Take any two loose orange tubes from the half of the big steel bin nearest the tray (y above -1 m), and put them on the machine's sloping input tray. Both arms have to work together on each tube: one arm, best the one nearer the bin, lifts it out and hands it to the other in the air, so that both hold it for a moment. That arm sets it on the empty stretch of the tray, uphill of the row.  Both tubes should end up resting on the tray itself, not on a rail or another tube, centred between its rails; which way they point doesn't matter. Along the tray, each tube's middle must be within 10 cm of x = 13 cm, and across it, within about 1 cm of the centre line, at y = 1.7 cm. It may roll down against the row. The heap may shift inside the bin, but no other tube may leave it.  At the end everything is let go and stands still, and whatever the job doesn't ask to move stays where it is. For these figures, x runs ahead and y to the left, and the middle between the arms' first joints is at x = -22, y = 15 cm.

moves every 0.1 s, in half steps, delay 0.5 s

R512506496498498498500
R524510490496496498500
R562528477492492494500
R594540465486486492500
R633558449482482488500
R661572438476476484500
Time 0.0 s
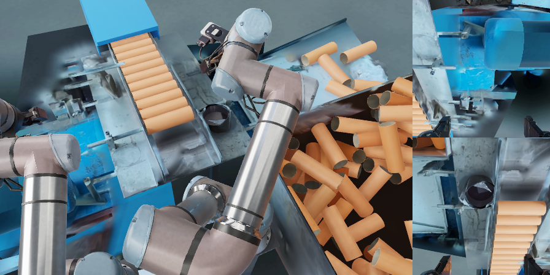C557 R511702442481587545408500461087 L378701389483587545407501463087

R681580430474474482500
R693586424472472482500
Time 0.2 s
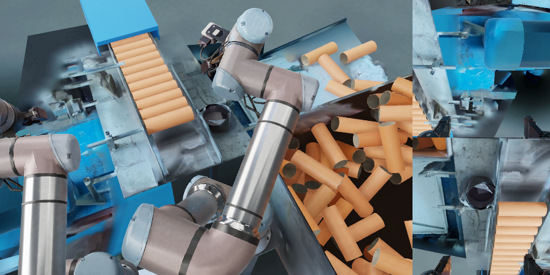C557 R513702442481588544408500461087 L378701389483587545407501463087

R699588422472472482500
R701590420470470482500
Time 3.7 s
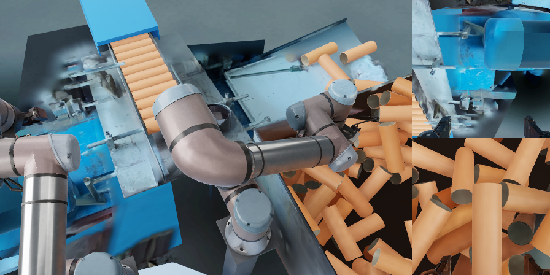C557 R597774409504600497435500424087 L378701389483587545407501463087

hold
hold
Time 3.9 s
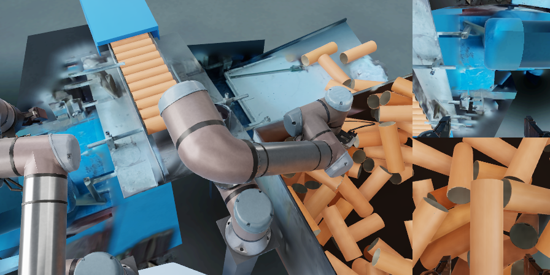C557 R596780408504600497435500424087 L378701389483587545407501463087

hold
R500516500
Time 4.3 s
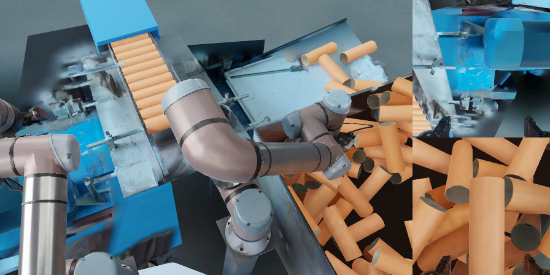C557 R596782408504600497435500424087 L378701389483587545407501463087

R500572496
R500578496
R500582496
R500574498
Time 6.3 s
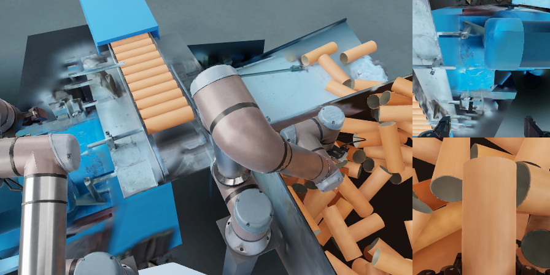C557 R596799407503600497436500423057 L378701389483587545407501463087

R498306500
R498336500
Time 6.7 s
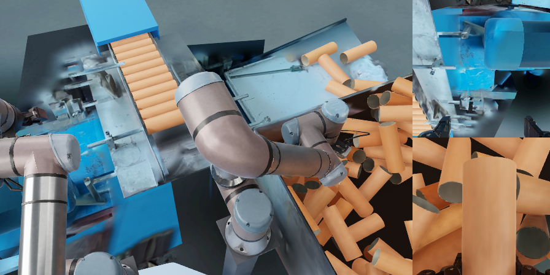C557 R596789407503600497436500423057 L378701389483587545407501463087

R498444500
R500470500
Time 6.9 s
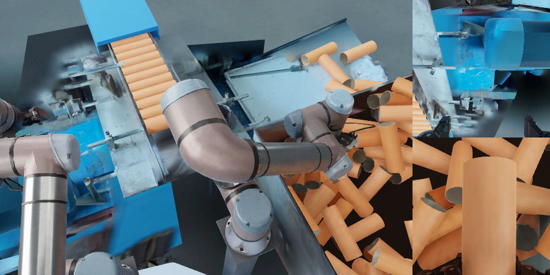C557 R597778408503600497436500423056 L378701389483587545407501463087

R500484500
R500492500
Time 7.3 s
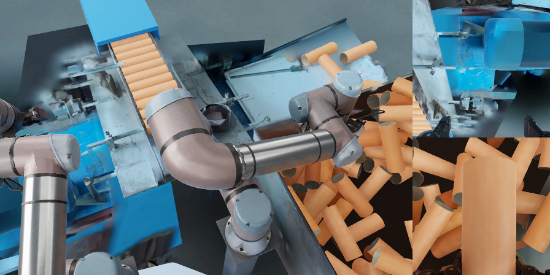C557 R596761407503600497436500423056 L378701389483587545407501463087

R500504500
R500506500
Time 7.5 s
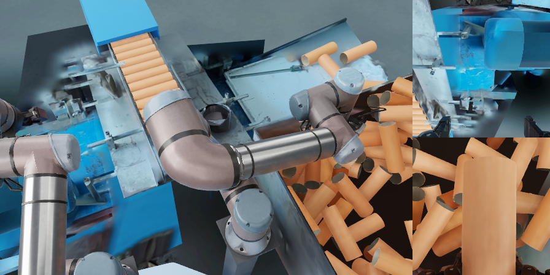C557 R596759407503600497436500423056 L378701389483587545407501463087

R500506500
R500506500
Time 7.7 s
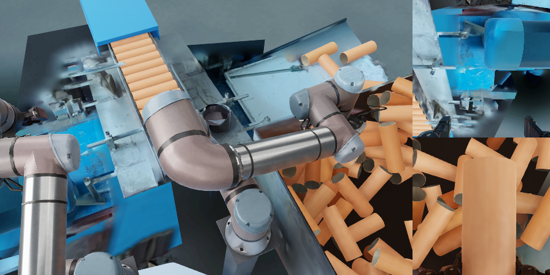C557 R596758407503600497436500423056 L378701389483587545407501463087

R500504500
hold
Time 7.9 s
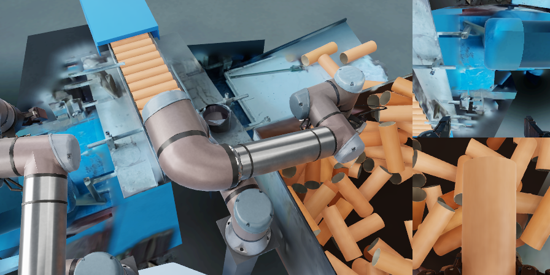C557 R596757407503600497436500423056 L378701389483587545407501463087

hold
hold
hold
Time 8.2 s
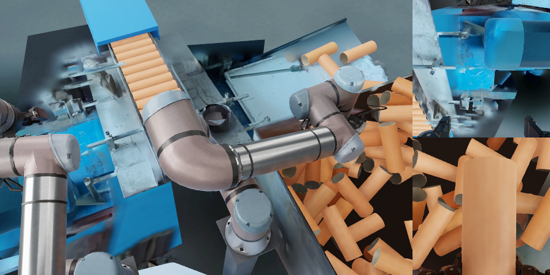C557 R596758407504600498436500424056 L378701389483587545407501463087

hold
R494494512500502502490 L512502506498502498500
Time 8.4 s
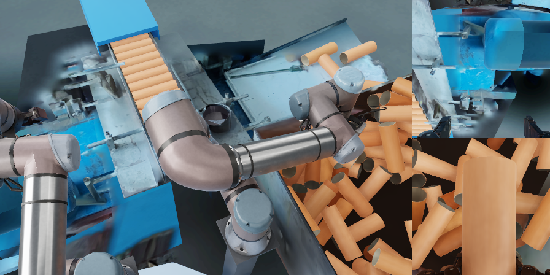C557 R596758407503600497436500424056 L378701389483587545407501463087

R488490524498506506490 L524504514498504496500
R469478558496514512490 L560512535494510488500
R453466590494522518490 L589516553492514482500
R427454623492530526490 L629524575488520476500
R407446649490538532490 L657528592484524470500
R380444659486544536490 L677532602482528466500
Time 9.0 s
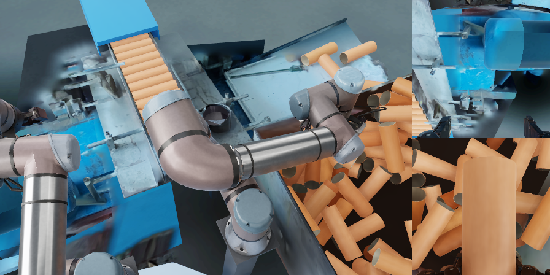C557 R596758408503600497435500424056 L378701389483588545407501463087

R360444661486548540490 L691534608480530464500
R336452650484550542490 L697536612480532464500
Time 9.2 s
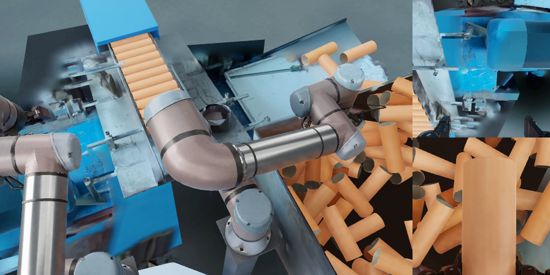C557 R595757410501600497434498425056 L381702391485588545407503464087

R319458636484552542490 L699536612480532464500
R303468616484552542490 L701534614480532464500
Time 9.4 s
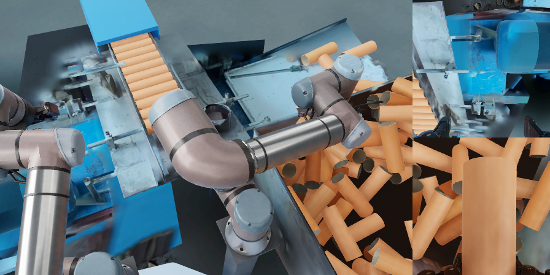C557 R591755417496600495430493429056 L388703395491590543406506468087

R291476598484552542490 L701534614480532462500
R281482580484550542490 L701534614480532462500
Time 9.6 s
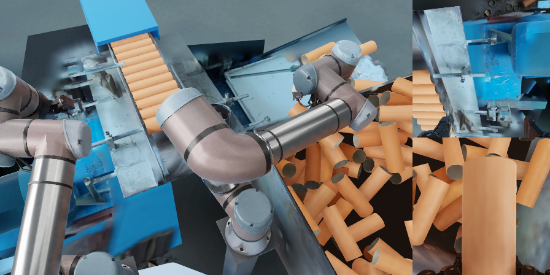C557 R584752427488599494425486436056 L398705401500591540405512473087

R275486566484550542490 L701534614480532462500
R271490552484548542490 L701536614480532462500
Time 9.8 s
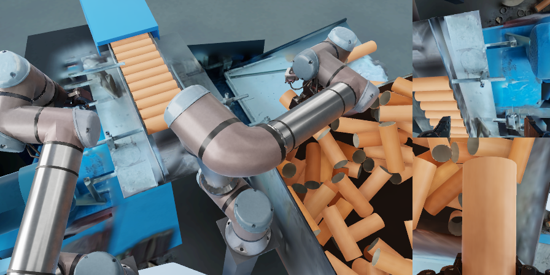C557 R575749436478597492420478444056 L410707408509593536404518478087

R270492542484548542490 L701538612480532462500
R268494532484546542490 L701548606478534460500
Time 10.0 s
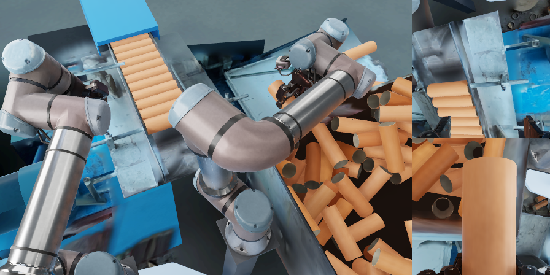C557 R564747443469595492417469454056 L422709414519593531404525484087

R266494526486546540490 L701558600478534458500
R280494518486544536490 L685572578478534460500
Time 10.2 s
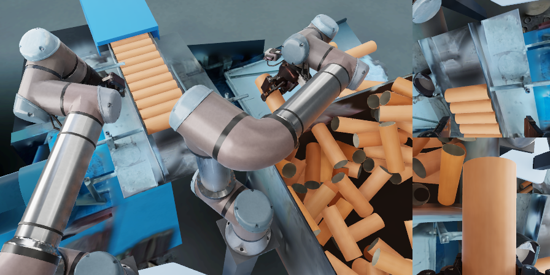C557 R551746449460591493415460464056 L434712421528592526406532489087

R294494512488540534490 L669582560478534460500
R336496506490532528490 L632576537482528468500
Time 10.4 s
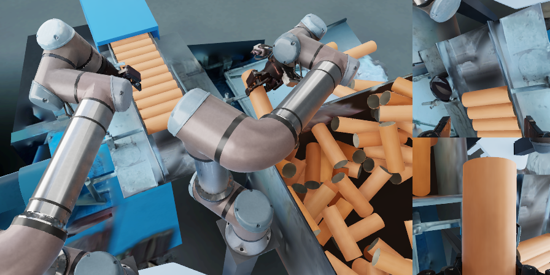C557 R537745452452587495416452474056 L446714428537591520408539494087

R372496503492524522490 L600566519486522474500
R418498501496516514490 L564546509492514482500
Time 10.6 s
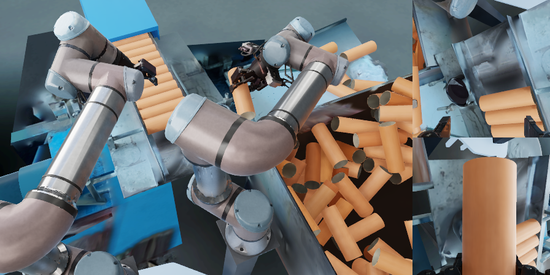C557 R523745455444583497419444484056 L458716435545588513411546498087

R450498499498510508490 L538528504496508490500
R474498500500504504490 L520518500498504494500
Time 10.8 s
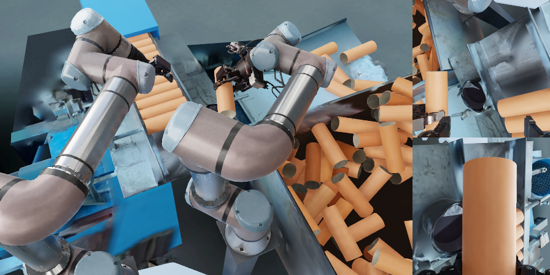C557 R510745456437578500422438494056 L469720440553584506415553502087

R486498500 L510510500
R494498500 L504506500
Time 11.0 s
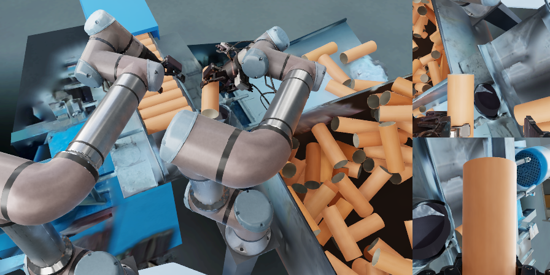C557 R499744457433574503426433501056 L478725442560580499420560505087

L502504500
hold
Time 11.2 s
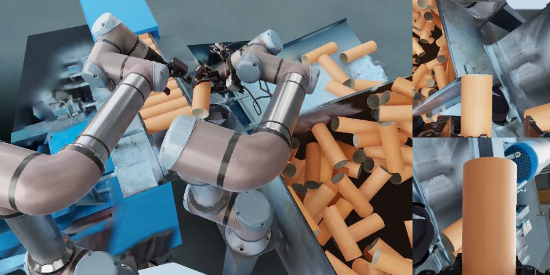C557 R493744457430572505428430504056 L482728443563578495423563506087

hold
hold
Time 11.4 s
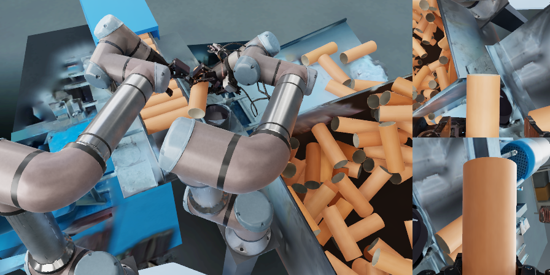C557 R491744457430571506429430506056 L484729443564577494424564507087

hold
hold
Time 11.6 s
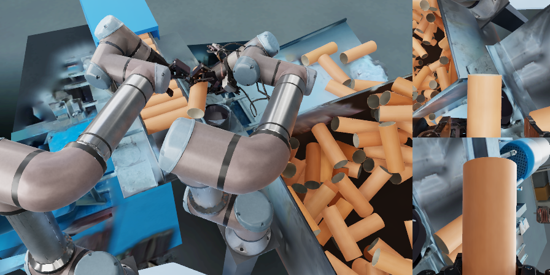C557 R490744457430571506429429505056 L484730443564576494424565507087

L508508500
L518518498
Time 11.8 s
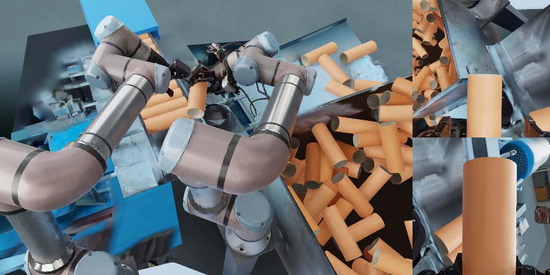C557 R490744457430571506429429505056 L484730443564576494424565507087

L536538496
L552556495500502500500
L558566495
L562572495
L556564495
L548558494
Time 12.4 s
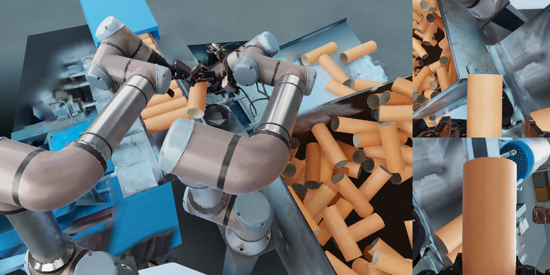C557 R490744457430571506429429505056 L485731443564576494424565507087

L534540496500500500460
L522526498500500500460
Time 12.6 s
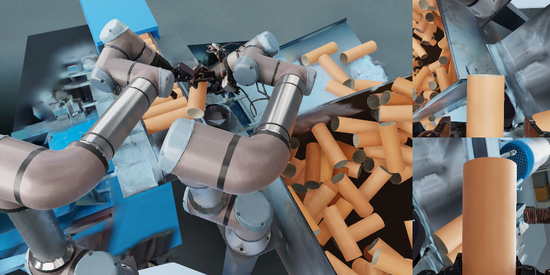C557 R490744457430571506429429505056 L488734443564576493424565507087

L512514498500500500460
L506508500
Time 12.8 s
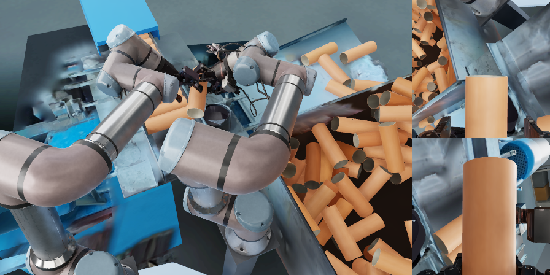C557 R490744457430571506429429505056 L492738443564576493424565508087

L502502500500500502460
L500500500500500502460
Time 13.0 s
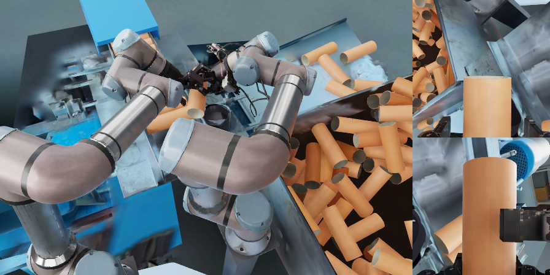C557 R490744457430571506429429505056 L495742442564576493424565508087

L498500500500500502460
L498498500500500500460
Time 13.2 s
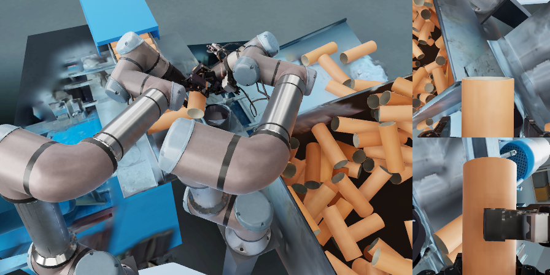C557 R490744457430571506429429505056 L496744442564576493424565508083

L498498500500500500460
hold
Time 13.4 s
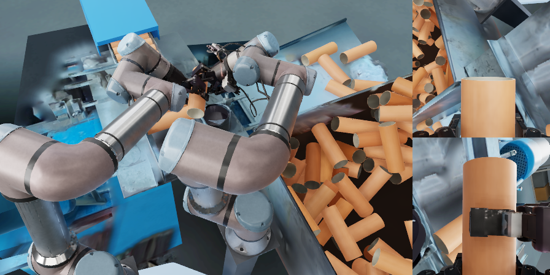C557 R490744457430571506429429505056 L497744442564576493424565508060

hold
L496498500
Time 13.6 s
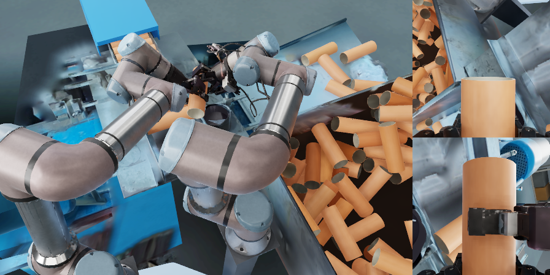C557 R491744457430571506429430505056 L497744442564576493424565508056

L496498500
L496498500
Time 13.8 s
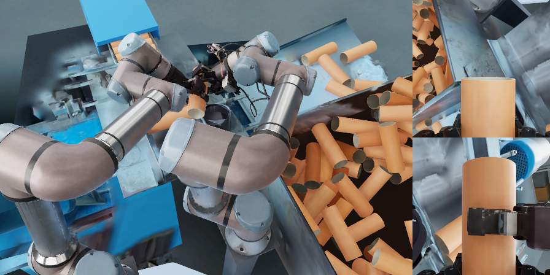C557 R491744457430571506429430505056 L497744442564576493424565508056

L496498500
R498498500500500500531 L496498500
R498498500500500500531 L496498500
R498498500500500500531 L496498500
R500498500500500500531 L496498500
R510488500500500500530 L496498500
R522480498500500500515 L498496500
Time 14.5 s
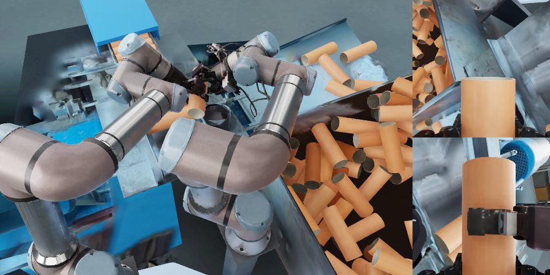C557 R491744457430571506429430505056 L497744442564576493424565508056

R552452497 L486506500
R580428493 L476514500500502502490
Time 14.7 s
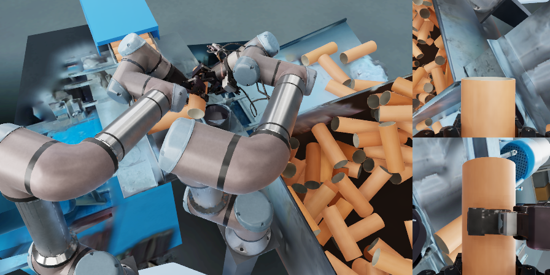C557 R491744457430571506429430505056 L497744442564576493424565508056

R624436499500496492500 L456526492508522510490
R658452506500490484500 L440536481512540518490
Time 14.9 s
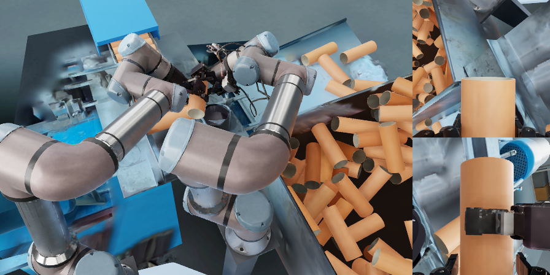C557 R490744457430571506429429505079 L497745442564576493424565508056

R688492516500484472500 L422544471520564528490
R706528524500478464500 L408546465526582534490
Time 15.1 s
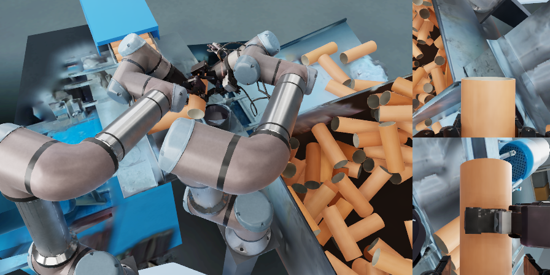C557 R491743457430571506429429505087 L497745442564576493424564508056

R720550524500474460500 L400548459528592538490
R728562520498474458500 L394548457530600540490
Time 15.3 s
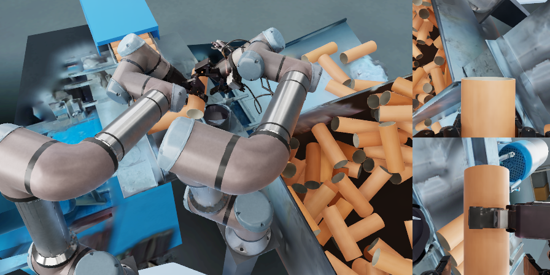C557 R495739456430571506429429505087 L496745442564577493424564508056

R734564510498474458500 L396550457530602542490
R736560498498474460500 L400550457532602542490
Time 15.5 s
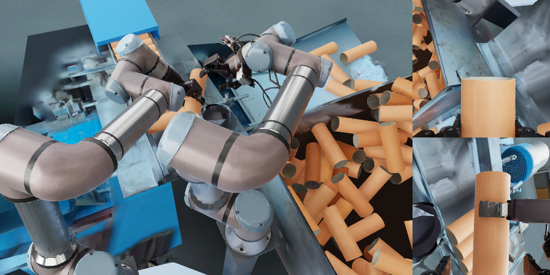C557 R504735457432573505427431504087 L493748441561579490423562515056

R738552484500476462500 L410554463530596540490
R738546472500476464500 L420558467528592538490
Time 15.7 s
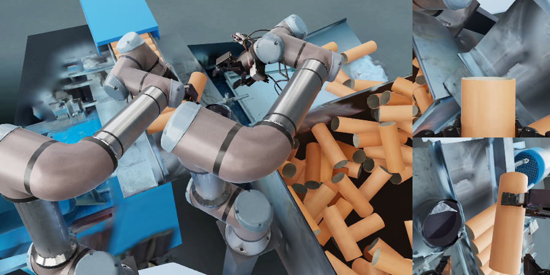C557 R516736458437577502423437501087 L487751439553583485422555530056

R736544458500478466500 L438552475522574530490
R737544448500480468500 L454544484516558524490
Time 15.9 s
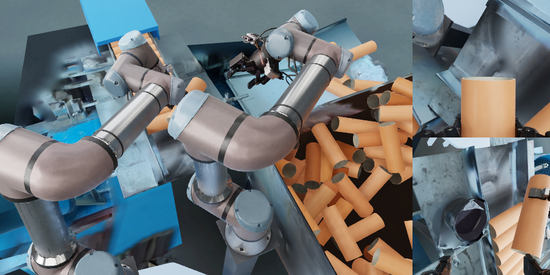C557 R529740460444583499418444497087 L481754436542589481426546549056

R731552438498480470500 L472528490512538516490
R725560428498482472500 L484516494508522510490
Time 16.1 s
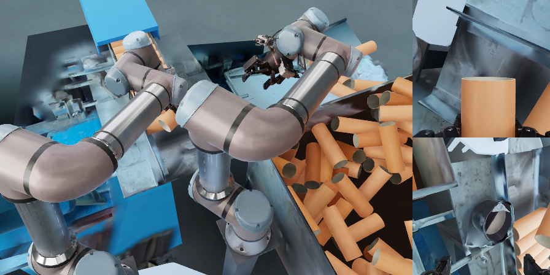C557 R543744460451587496413451492087 L475757434530593479434536566056

R715574418498484474500 L492508498504512504490
R707586408498486478500 L496502500502506502490
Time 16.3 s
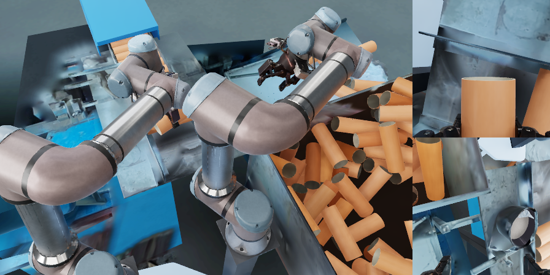C557 R557746459458591494410457488087 L470761432519596480446527580056

R693602396498488480500 L500500500
R685614390500488484500
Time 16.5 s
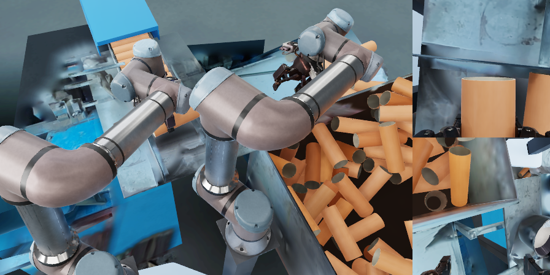C557 R571749456464593493408464484087 L467764430511598482456521587056

R667626388500490486500
R653636390500492488500
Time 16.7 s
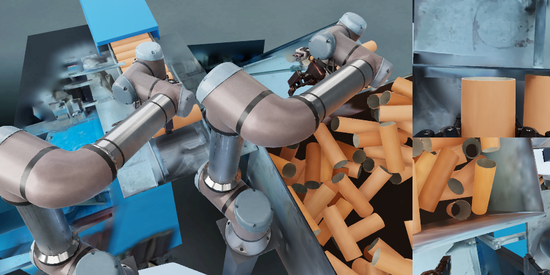C557 R585752452471595491407469480087 L465765430507598483461518590056

R615644405500494490500
R583652421498496492500
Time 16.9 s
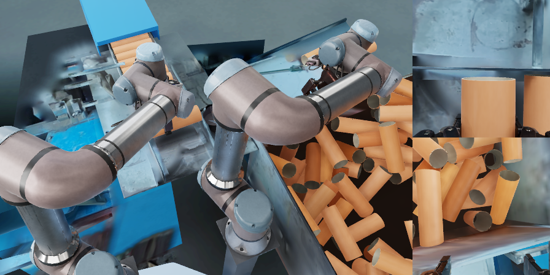C557 R598757447476597490406474477087 L465765430506598483462518591056

R549632442498496494500
R522612460
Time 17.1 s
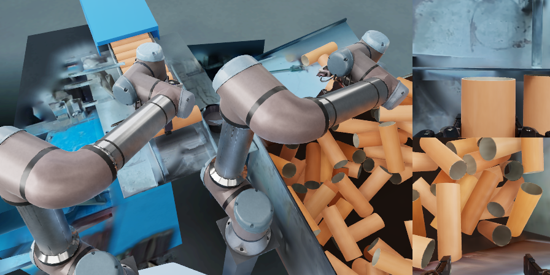C557 R609763441480597490406478475087 L465765430506598483462518591056

R508576474
R502548484
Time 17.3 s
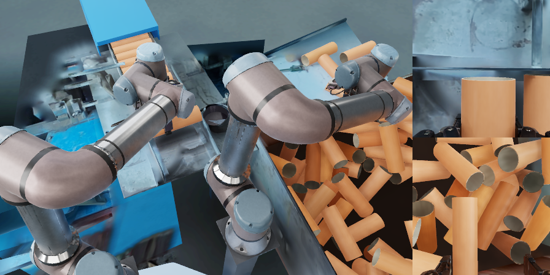C557 R619771435482598490406480473087 L465765430506598483462518591056

R500528490
R500516494
